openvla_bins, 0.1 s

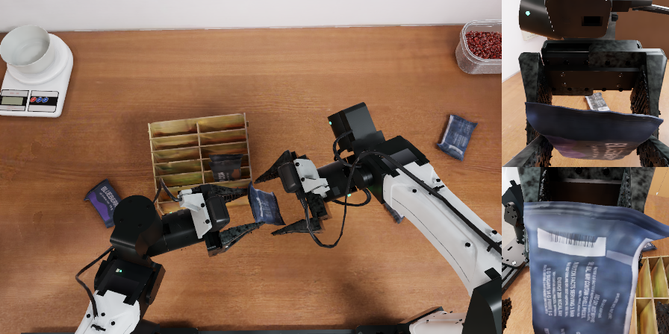R 31 64 711, -91 37 21, -29 -90 31, 86. L 3 65 687, 95 -26 16, 30 90 -32, 48. Camera 901, -2 -37 -93

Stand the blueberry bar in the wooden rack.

139 125 125 124 130 128 255 122 127 125 125 125 125 128
